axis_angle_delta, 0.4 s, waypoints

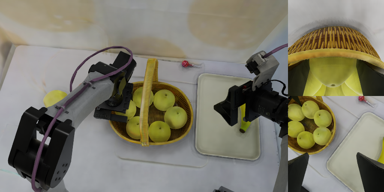R 263 -232 245, 64 51 -57, 50 -84 -19, 84. L 312 49 50, 7 2 -100, 98 -17 7, 78. Camera 3 4 864, 40 -2 -92, -1 -100 2

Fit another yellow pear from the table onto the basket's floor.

right position: 0.0 0.0 0.0; rotation: 0.48 0.73 -0.49 0.1; gripper: 8.5
left position: -0.2 0.7 4.0; rotation: 0.07 0.15 -0.99 7.2; gripper: 7.8
